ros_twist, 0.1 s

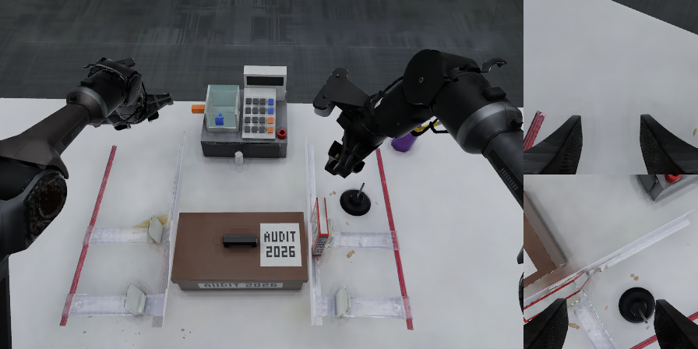R 366 -171 205, 15 25 -96, 86 -50 1, 59. L 551 233 77, 41 18 -89, 39 -92 0, 40. Camera 13 -38 692, 54 0 -84, 0 -100 0

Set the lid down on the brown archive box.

right_twist: {linear: {x: 0.004, y: -0.006, z: 0.002}, angular: {x: 0.00, y: 0.00, z: -0.06}}
right_gripper: {position: 0.060}
left_twist: {linear: {x: 0.000, y: 0.000, z: 0.000}, angular: {x: 0.00, y: 0.00, z: 0.00}}
left_gripper: {position: 0.040}
